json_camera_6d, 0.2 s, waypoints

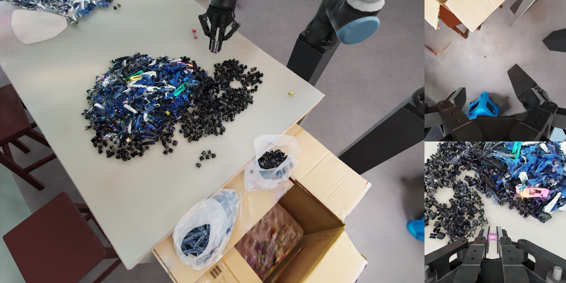R 10 -298 710, -17 81 56, -94 -30 16, 9. L 566 -131 367, 1 44 90, 3 -90 44, 85. Camera 552, 0 -45 -89
{"right": {"position": [0.010, -0.298, 0.710], "rotation": [-0.297, 0.500, -0.814, -0.940, -0.304, 0.156], "gripper": 0.009}, "left": {"position": [0.566, -0.131, 0.367], "rotation": [-1.000, -0.020, 0.024, 0.029, -0.897, 0.441], "gripper": 0.085}}

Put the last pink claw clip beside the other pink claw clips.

{"right": {"position": [-0.030, -0.392, 0.770], "rotation": [-0.462, 0.429, -0.776, -0.846, -0.475, 0.241], "gripper": 0.000}, "left": {"position": [0.566, -0.131, 0.367], "rotation": [-1.000, -0.020, 0.025, 0.029, -0.897, 0.441], "gripper": 0.085}}
